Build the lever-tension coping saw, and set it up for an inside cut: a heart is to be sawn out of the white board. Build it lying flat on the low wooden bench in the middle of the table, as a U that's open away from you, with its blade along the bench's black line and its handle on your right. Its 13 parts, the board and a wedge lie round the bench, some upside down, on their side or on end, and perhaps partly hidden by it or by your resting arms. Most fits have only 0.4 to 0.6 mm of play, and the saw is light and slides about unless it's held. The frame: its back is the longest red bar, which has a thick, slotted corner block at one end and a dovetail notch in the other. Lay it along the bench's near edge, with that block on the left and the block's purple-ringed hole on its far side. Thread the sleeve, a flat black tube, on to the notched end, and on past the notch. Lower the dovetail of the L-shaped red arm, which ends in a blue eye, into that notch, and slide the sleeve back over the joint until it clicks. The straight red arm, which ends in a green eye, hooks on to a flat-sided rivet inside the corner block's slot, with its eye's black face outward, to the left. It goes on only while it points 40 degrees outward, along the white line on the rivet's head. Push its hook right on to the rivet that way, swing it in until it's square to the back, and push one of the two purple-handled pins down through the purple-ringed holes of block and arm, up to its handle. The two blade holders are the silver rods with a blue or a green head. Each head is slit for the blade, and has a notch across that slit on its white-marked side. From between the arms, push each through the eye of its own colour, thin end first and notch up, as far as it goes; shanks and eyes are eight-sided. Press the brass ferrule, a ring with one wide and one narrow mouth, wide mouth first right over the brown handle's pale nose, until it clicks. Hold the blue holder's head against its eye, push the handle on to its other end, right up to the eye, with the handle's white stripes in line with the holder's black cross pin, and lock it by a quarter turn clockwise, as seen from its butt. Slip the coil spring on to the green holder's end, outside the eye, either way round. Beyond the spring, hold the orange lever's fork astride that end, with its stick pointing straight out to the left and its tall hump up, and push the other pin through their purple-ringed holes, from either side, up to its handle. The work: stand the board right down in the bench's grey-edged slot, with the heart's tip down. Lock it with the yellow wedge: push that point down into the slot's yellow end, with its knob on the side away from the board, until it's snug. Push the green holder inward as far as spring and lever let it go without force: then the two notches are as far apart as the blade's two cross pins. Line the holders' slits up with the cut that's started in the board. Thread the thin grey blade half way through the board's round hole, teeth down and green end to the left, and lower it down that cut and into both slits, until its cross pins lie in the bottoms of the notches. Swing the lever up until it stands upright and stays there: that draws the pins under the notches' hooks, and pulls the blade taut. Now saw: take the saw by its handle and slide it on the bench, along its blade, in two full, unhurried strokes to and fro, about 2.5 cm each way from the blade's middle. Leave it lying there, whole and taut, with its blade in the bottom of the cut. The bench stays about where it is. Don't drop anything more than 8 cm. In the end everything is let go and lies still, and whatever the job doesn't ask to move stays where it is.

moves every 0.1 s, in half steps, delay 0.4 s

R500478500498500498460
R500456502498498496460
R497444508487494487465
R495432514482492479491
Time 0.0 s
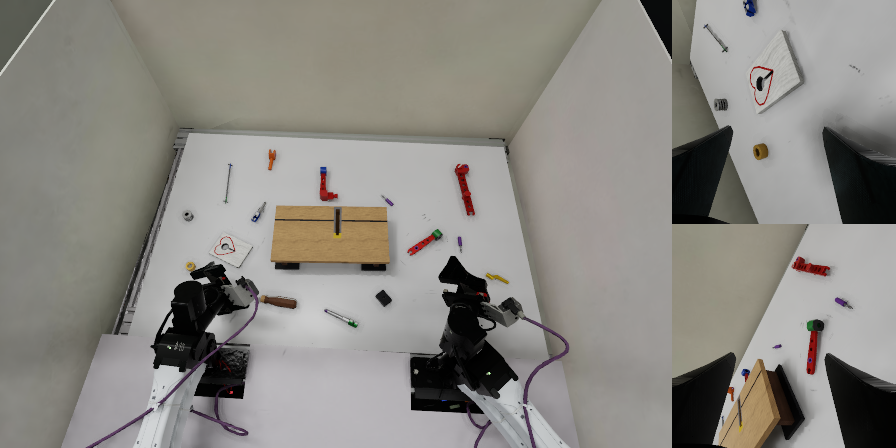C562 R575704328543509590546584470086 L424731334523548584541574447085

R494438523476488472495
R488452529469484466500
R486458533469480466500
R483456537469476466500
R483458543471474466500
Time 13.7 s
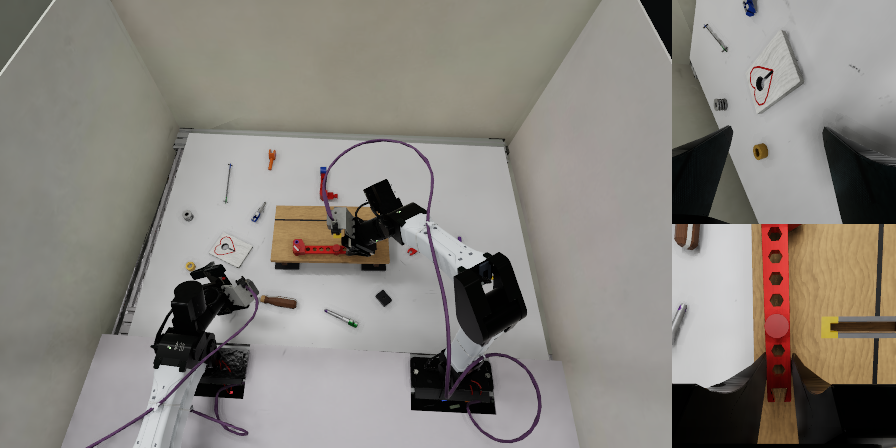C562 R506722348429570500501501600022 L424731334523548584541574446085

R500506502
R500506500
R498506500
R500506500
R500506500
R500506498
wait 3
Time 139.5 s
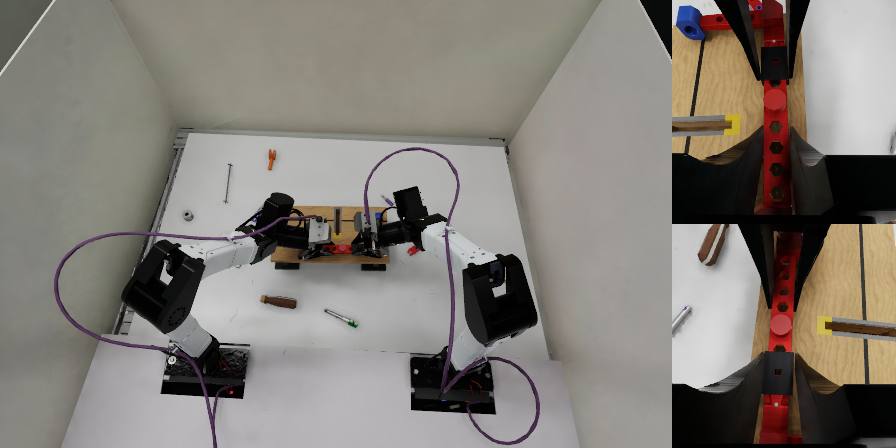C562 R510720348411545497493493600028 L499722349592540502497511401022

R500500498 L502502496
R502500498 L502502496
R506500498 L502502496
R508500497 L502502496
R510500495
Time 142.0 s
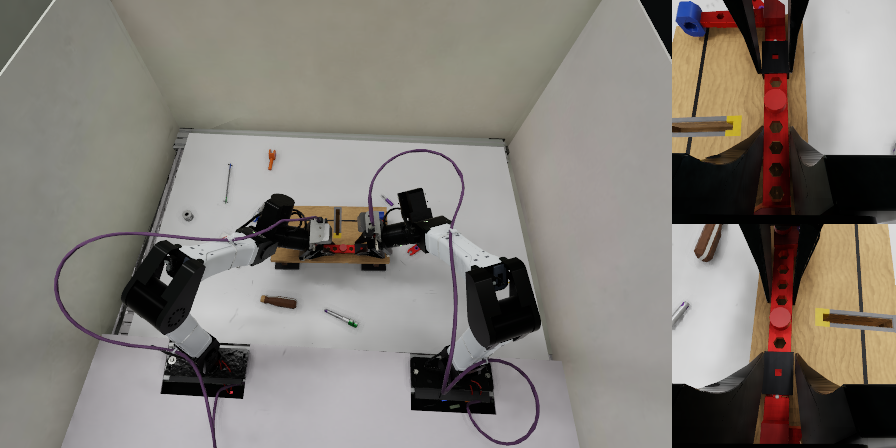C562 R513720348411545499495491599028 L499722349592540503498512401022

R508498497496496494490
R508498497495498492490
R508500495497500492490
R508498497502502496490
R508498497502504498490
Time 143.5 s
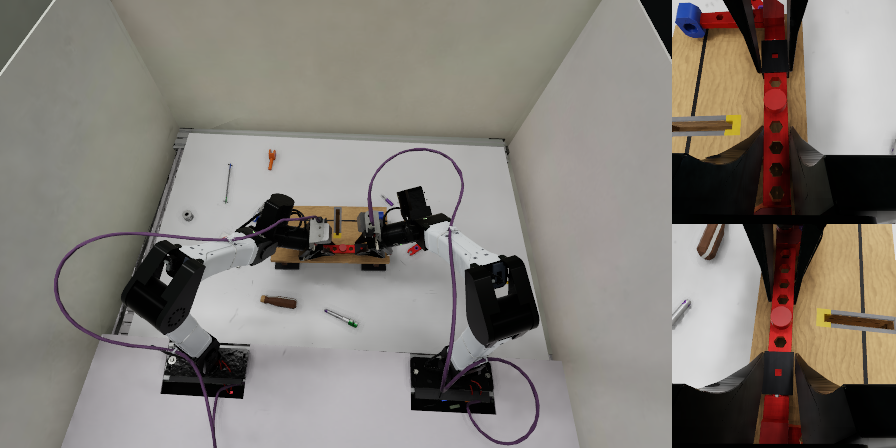C562 R513720348411545497493492599028 L499722349592540503498512401022

R508498497
R508498497
R508500497
R510498499 L492502501
R510496501502502498490 L486504499
R510500499506504494490 L480504499
R510502497509504489490 L474506500
R510502501509508491490 L474506500
R512504505508508495490 L478506502
R515502509500508500490 L480504503
R517502513492506503490 L480506503500494502490
R515498513492504505490 L480506503498494502490
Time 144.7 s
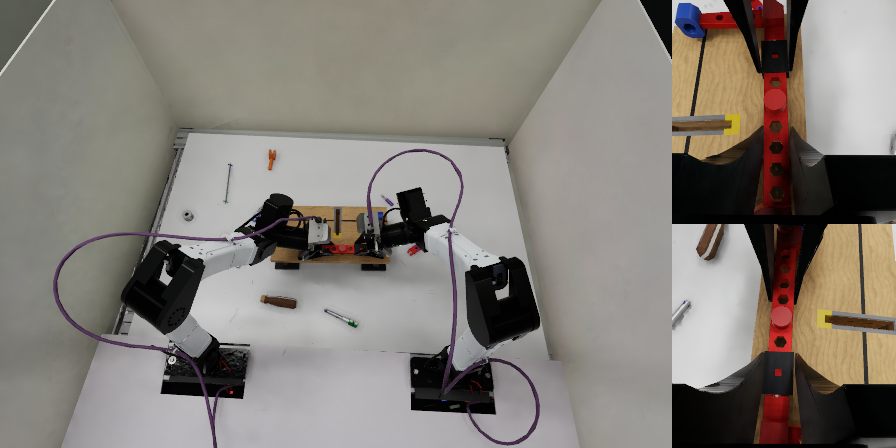C562 R512720347411546499494490599028 L498722348592539501497512401022

R515496513492500507490 L482506503500494502490
R517494513500498504490 L482506505500494504490
R517492511506496504490 L484506505500494504490
R517492507508494499490 L484506505500494504490
R516490505508492497490 L484506505500494504490
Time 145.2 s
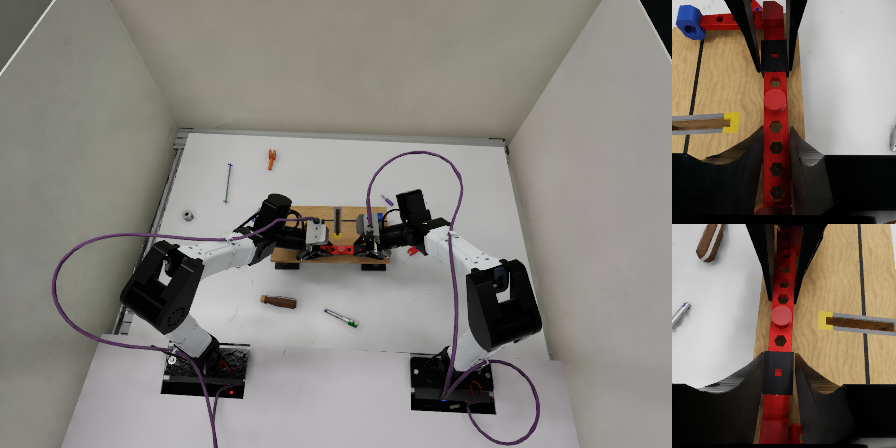C562 R512720347410545499494491599028 L498722348592538501496512401022

R516492505502494494490 L484506505500494504490
R514494503495496492490 L484506505500494504490
R514496503495500490490 L484506505500494504490
R514500501495504490490 L482506505500494504490
R514500505500506494490 L482506507502494504490
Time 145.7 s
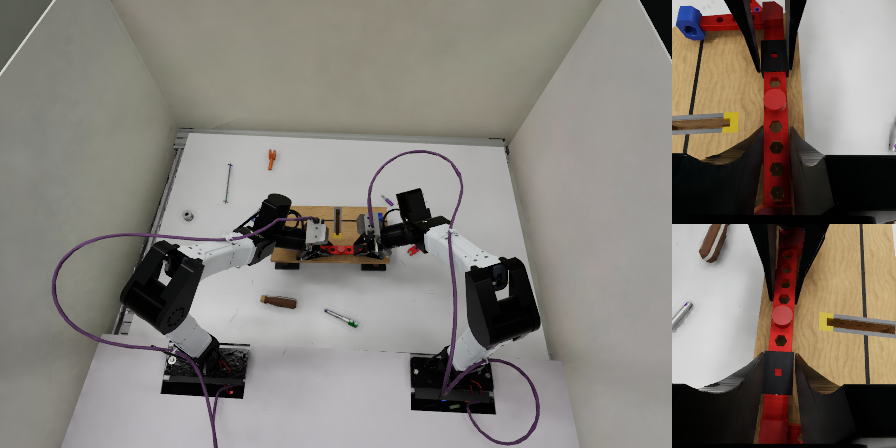C562 R512720347410544497492490599028 L498722348592538501496512401022

R517498509504508498490 L484506507502494504490
R517498509504506498490 L484506507502494504490
R517498509504506498490 L484506507502494504490
R517498509502506498490 L484504507502494504490
R517498507502506498490 L484504507502494504490
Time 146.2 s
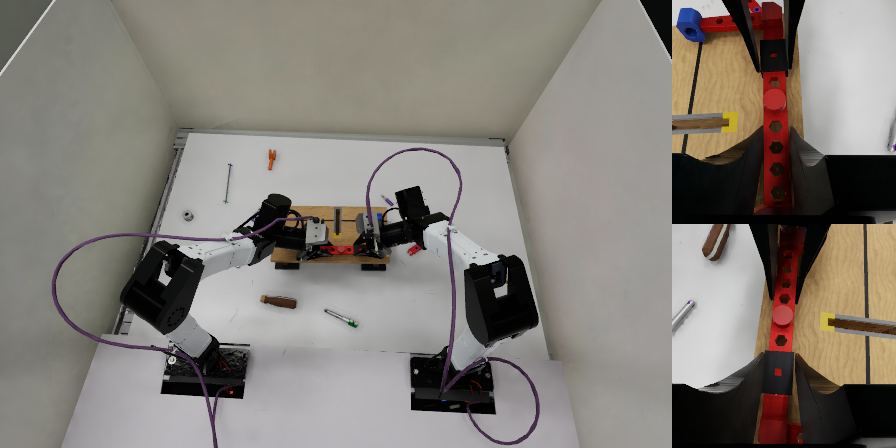C562 R512720347411545495491492599028 L498722348592538501496511401022

R517498509502506498490 L484504507502494504490
R517498509502506498490 L484504507502494504490
R517498509502506498490 L484506507502494504490
R517498509502506498490 L484506507502494504490
R517498509502506498490 L484504507502494504490
R517498509502506498490 L484504507502494504490
R517498509502506498490 L484504507502494504490
R517498509502506498490 L484504507502494504490
R517498509502506498490 L484506507502494504490
R513498507500508498506 L484504507498494502506
R509498507498510498500 L482504507496494502500
R503498508494512498500 L484504507492494503500
R499500508492512497500 L484504507490494503500
R494500506492512499500 L489502509490494503500
R490500505490510499500 L493502509490494501500
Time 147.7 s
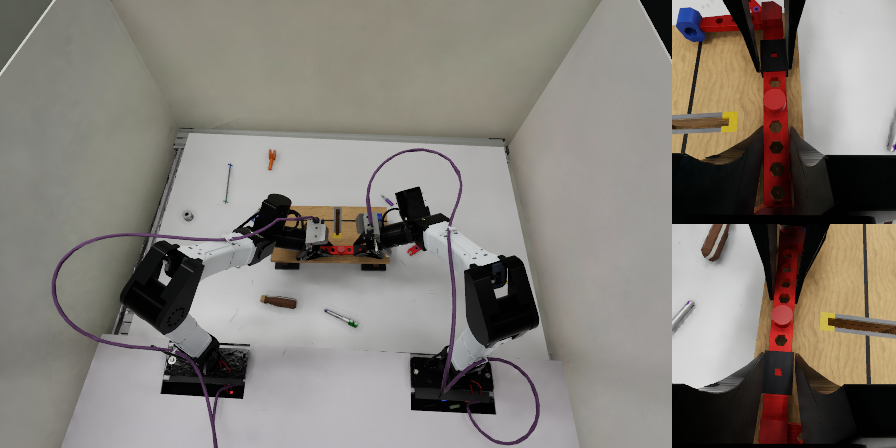C562 R512720347411545496492492599028 L498722348592538500496510401022

R486500503490510499500 L497502508488494501500
R482500503490510499500 L501502508488494501500
R484500505494508498500 L503500508490494501500
R486500503 L505500508494494500500
R494500502 L505502510496496500500
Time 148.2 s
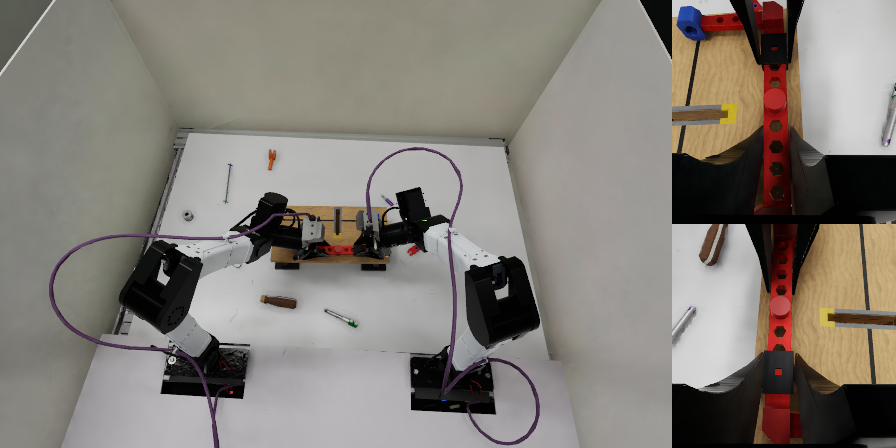C562 R512720347411546499498499600028 L495722348593538499497506400022

R500500502 L505502510
R504502504 L503504510496496502500
R508502501500502498500 L503506510496494502500
R510504501 L501506510496494502500
R514504501 L499508510496494502500
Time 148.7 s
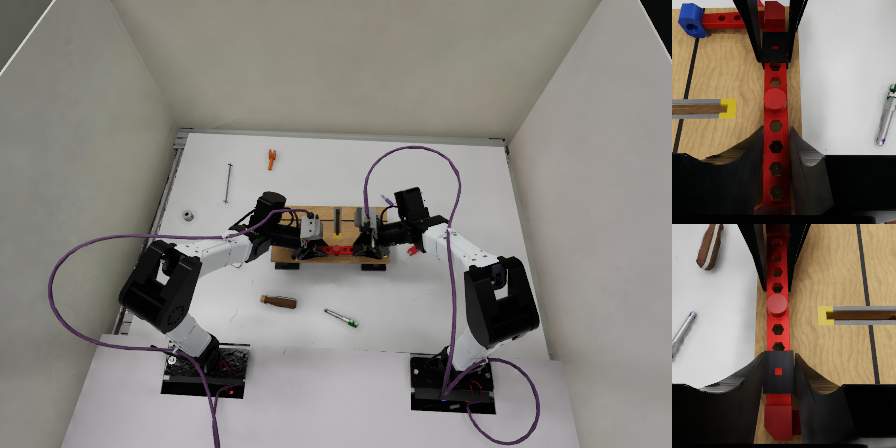C562 R511720348412547500501502600027 L495722348593538499498502400022

R518504503 L499508510496494502500
R522504504 L497510512494492504500
R526504504500504496500 L495512512494492504500
R526506504 L495512512494492504500
R522506504 L495512512494492504500
R518504505 L495512512494492504500
R516504505 L495512512494492504500
R516504505 L495512512494492504500
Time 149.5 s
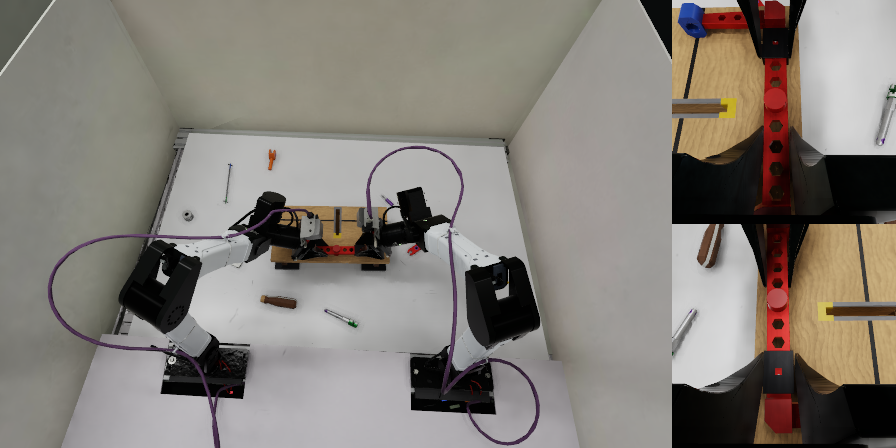C562 R513720348411546500501502600027 L495722348593538499498502400022

R516504505 L495512512494492504500
R516504505 L497512512496492504500
R516504505 L497512512496492504500
R516504505 L497512512496492504500
R516504505 L497512512496492504500
R516504505 L497512512496492504500
R516504505 L495512512496492504500
R516504505 L495512512496492504500
R516504505 L495512512496492504500
R516504505 L497512510496492504500
R516504505 L497512512496492504500
R508502501500502498490 L497512512496492504500
R498500500500500500490 L495512512496492504500
L497512512496492504500
L497512512496492504500
L495512512496492504500
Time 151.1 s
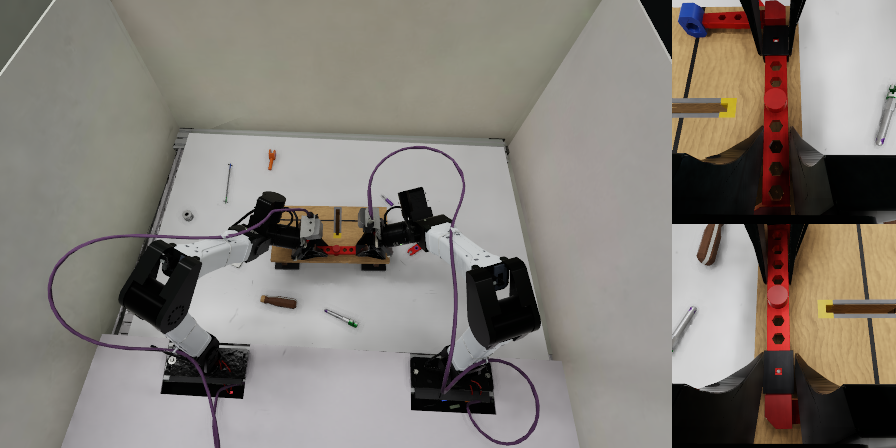C562 R513720348412547500501502600027 L495722348593538499499502400022

L495512512496492504500
R500502500500500500514 L497512512496492504500
L497512512496492504500
L497512512496492504500
R494490500502496506490 L501510508498496504500
R494490500502496506489 L501510508
R494492500500498504491 L501510508
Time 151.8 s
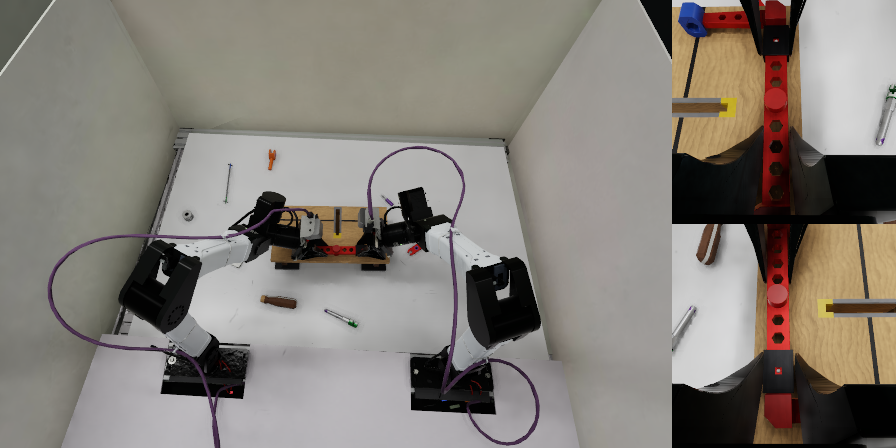C562 R514721347412548500501502600033 L494722348593538499499501400022

R494492498 L501508508
R494492498 L501510508
R494492498 L500510506
R494492498500498504512 L500510506
R494492498500498504512 L500510506
